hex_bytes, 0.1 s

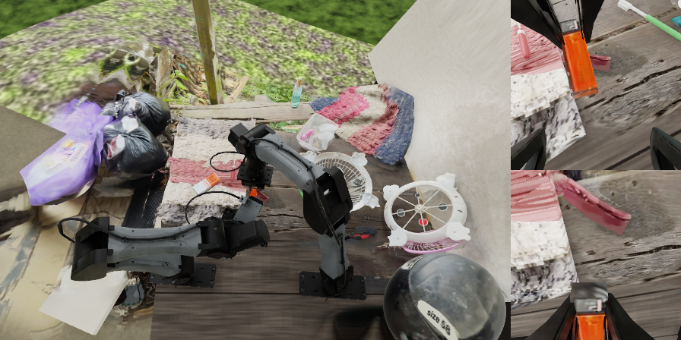R 15 835 423, -2 100 -10, 98 0 -20, 22. L -5 831 321, 26 69 68, 91 7 -42, 78. Camera 957, 2 86 51, 100 -2 0

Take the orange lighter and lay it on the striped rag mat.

7FF8047FB800800800CD97E781080182682D7D842F
